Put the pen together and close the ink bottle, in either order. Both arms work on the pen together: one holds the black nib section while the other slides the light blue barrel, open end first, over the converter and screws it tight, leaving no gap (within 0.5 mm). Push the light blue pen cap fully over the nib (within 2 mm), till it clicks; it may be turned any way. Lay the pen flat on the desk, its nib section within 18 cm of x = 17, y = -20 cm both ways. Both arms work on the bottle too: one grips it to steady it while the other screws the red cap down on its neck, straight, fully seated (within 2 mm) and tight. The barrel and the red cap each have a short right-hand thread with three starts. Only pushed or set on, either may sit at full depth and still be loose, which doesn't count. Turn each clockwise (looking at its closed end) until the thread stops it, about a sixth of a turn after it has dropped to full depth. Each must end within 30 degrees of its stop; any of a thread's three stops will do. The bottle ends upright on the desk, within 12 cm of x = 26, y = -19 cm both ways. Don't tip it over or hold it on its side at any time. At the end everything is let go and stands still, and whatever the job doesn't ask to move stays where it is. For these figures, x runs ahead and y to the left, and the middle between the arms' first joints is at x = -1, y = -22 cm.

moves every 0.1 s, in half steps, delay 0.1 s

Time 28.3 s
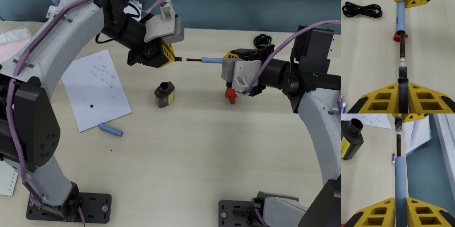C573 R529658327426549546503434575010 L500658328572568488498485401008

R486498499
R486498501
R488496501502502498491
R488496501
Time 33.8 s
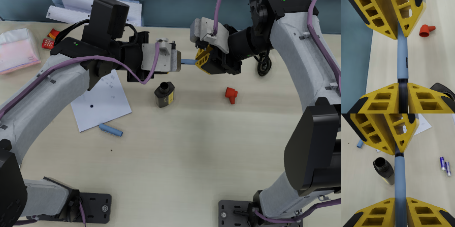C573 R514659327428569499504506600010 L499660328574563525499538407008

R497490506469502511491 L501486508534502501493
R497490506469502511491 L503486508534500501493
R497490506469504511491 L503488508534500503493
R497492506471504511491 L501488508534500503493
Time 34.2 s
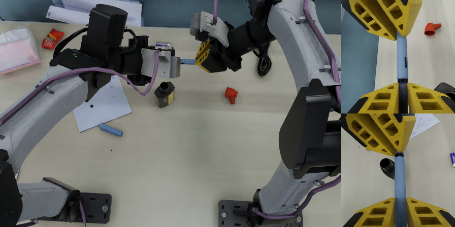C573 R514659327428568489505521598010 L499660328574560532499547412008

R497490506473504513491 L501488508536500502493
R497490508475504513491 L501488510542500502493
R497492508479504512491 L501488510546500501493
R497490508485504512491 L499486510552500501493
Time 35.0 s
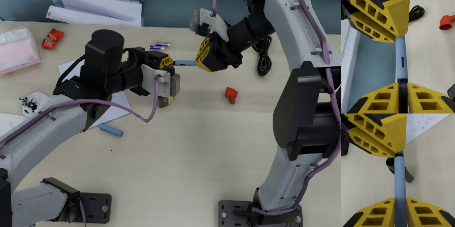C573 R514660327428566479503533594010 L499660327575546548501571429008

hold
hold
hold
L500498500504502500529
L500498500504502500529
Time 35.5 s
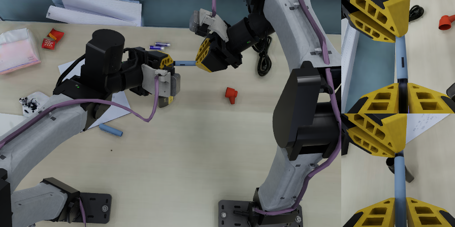C573 R514660327428567479503533594010 L499660327575548547501570428011

L498498500504500500521
R504498496 L483500512504492502500
R504498496 L470490503502490504500
R503496494 L463478490502492504500
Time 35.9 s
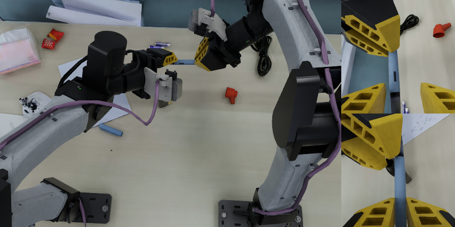C573 R513660328428567480503531595010 L501660324578546542498570428035

R503498494 L444472477497494506500
R501498494 L426480467487494513500
R503498492 L414510464474496523500
R503500490 L412530463465498532500
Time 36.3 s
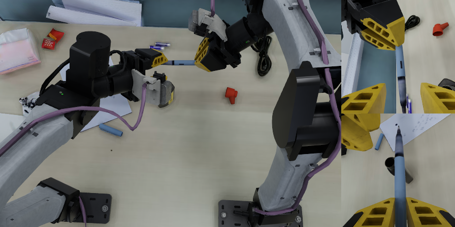C573 R513660327428567479503533595010 L494655320577547543497570429035

R511510471504500502491 L412544464461502536492
R520516454510500503491 L414556460460502538492
R518508460516500502491 L430554463465504534495
R521504464529500505491 L436564460465504532500
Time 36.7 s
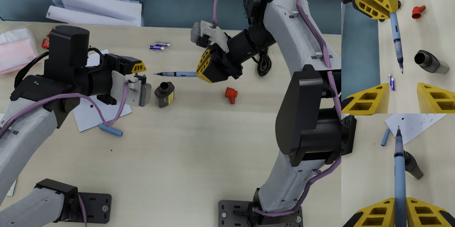C573 R515663320428565476504538593010 L483659317570563535488558420028

R522510458535498505491 L436562464467504531500
R528522441533498505491 L430564467469502531500
R521512468530498503491 L444544477476500526500
R519514472532498503491 L444544477476500526500
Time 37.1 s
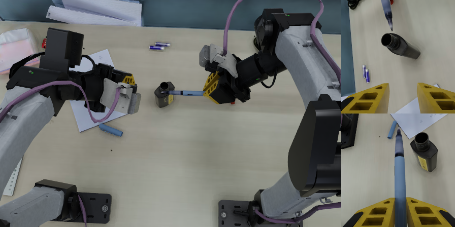C573 R519665309427566482504530595010 L475668312564574522479544413028

R523520466533498505491 L439548476477500528500
R529528443531498505491 L429558475473500533500
R521516466528498503491 L440546478477500528500
R519514466530496503491 L439546474475502529500
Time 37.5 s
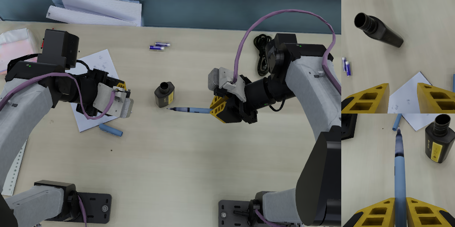C573 R523669300425566489505522597010 L469674309557581514474534410028

R520518462530496503491 L437546470475504529500
R527524447528496503491 L431550471473502531500
R520516462526496501491 L441542472476502526500
R516512474524494502491 L445538471476502524500
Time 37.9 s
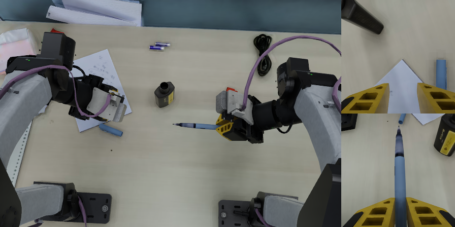C573 R527672291424565496505512599010 L463681307550586505469523408028

R512512481520494500491 L449534471476502524500
R512512481516496500491 L449534469476502522500
R508510483516496500491 L453530471476502522500
R507508485514496501491 L457524472478500520500
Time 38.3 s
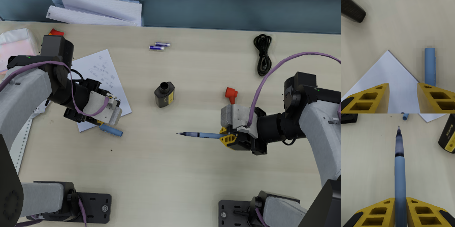C573 R529674287424565500504506600010 L459686305545589499466516407028

R505506487512496501491 L461520474480500518500
R505504493510498499491 L461516474481500516500
R504502496508498499491 L463516473481500516500
R502502496506498499491 L463516473479500516500
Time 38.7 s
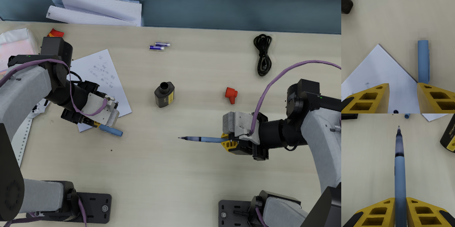C573 R530675285424565502504502600010 L456688304542591495465511407028

R502502496 L465516471479500516500
R502502496 L467512473481498516500
L472506477483498514500
L476504476485498512500
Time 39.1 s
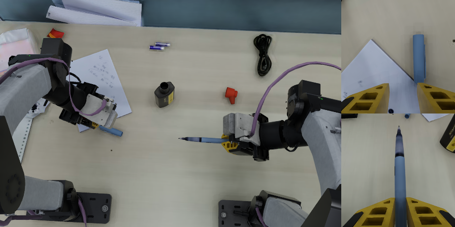C573 R530675285424564502503501600010 L455690303540592493464508407028

L476504476485498512500
L476502476485498512500
L476502476485498512500
L482502480485498510500
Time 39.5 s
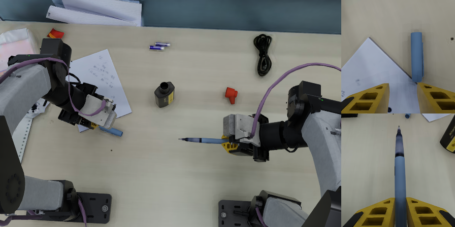C573 R530675285424565503503500600010 L454690303538592492464507407028

L488500485488500505500
L493500491492500503500
L497498494
hold
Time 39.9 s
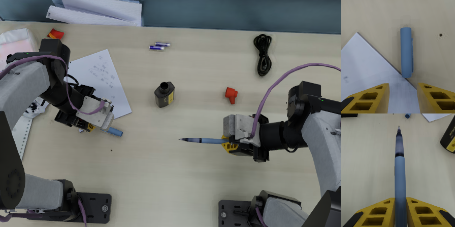C573 R530675285424565503503500600010 L452691300535593487464500407028

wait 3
L506504499
L512508497
L521518492
L529530487
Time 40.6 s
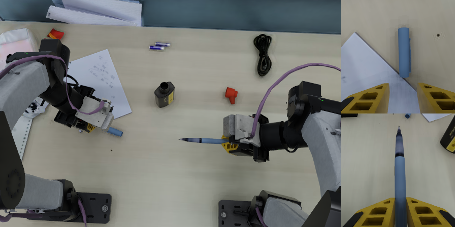C573 R530675285424565503503500600010 L452691300535593486464500407028

L528538483
L523540488
L516540498
L514540501
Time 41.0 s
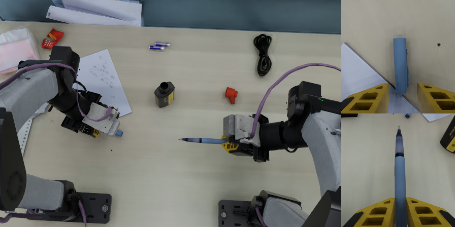C573 R530675285424565503503500600010 L455695298534593485463499407028

L512534501
L510526499
L510516499
L510512497
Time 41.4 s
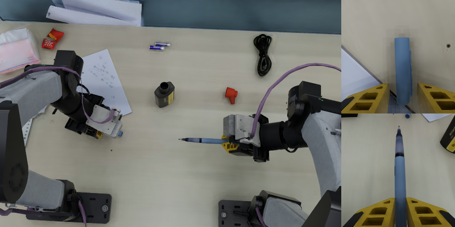C573 R530675285424565503503500600010 L455699298534593486464499407028

L510510495
L509508493
L509508491
L509508491
